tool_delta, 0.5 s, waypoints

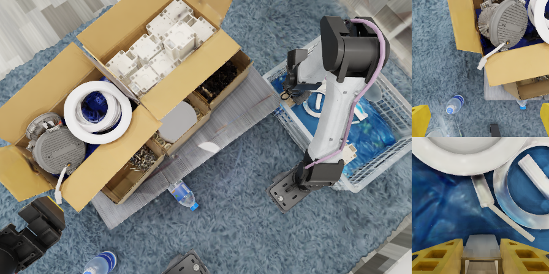R 336 925 344, 35 91 20, 58 -5 -81, 32. L -299 436 -66, -29 88 36, 80 2 60, 94. Camera 996, 0 98 18, 100 0 0

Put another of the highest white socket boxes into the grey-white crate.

R508492501503503503468 L500500500
